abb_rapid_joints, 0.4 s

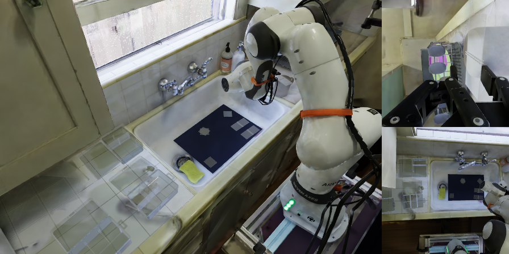R joints -12 46 -17 -108 -89 115 63, 452 -492 119, -22 -96 -19, 3 19 -98, 36. Camera -49 565 868, 51 -46 -73, -67 -74 0
MoveAbsJ [-12.1,45.8,-16.8,-108.1,-89.4,115.4,62.8], vmax, fine, tool0;
g_MoveTo 36.4;

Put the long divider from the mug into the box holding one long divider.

MoveAbsJ [-12.1,46.1,-17.2,-107.7,-89.5,116.2,62.8], vmax, fine, tool0;
g_MoveTo 37.2;
